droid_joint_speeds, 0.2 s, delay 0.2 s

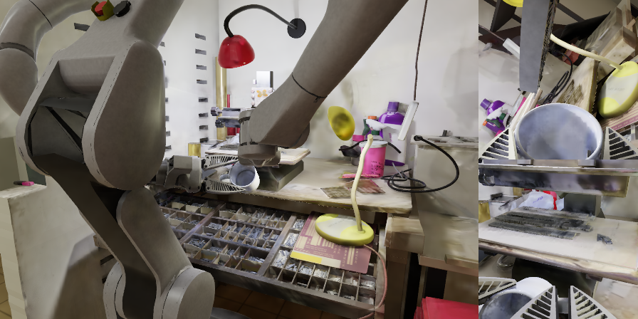R joints -120 -55 -24 -119 4 33 -34, 190 -136 135, 88 33 -34, 36 -93 1, 10. L joints 98 20 18 -94 80 -35 32, 180 -73 84, 63 -77 -9, -46 -27 -84, 83. Camera -619 -460 320, 88 43 -21, 43 -90 -1

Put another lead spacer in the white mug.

[0.35, 0.45, -0.34, 0.26, -0.18, -0.23, 0.08, 0.95, 0.00, 0.00, 0.00, 0.00, 0.00, 0.00, 0.00, 0.65]
